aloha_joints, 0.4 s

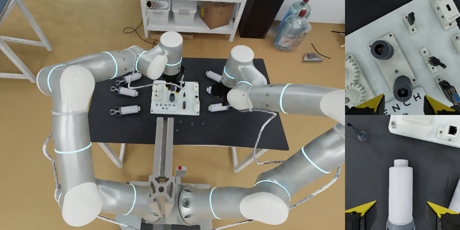R joints 42 -28 -31 127 -41 42 -55, 553 -269 92, 1 1 -100, 98 20 1, 59. L joints -31 -59 23 81 26 29 -4, 599 20 109, 0 0 -100, -50 -87 0, 48. Camera -95 20 1034, 49 0 -87, 4 -100 3
[-0.541, -1.029, 0.397, 1.421, 0.458, 0.510, -0.070, 0.56, 0.725, -0.493, -0.549, 2.213, -0.715, 0.728, -0.958, 0.70]

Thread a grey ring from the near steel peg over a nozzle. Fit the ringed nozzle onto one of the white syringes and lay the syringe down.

[-0.512, -1.058, 0.402, 1.433, 0.469, 0.556, -0.072, 0.56, 0.667, -0.567, -0.578, 2.238, -0.764, 0.840, -0.935, 0.71]
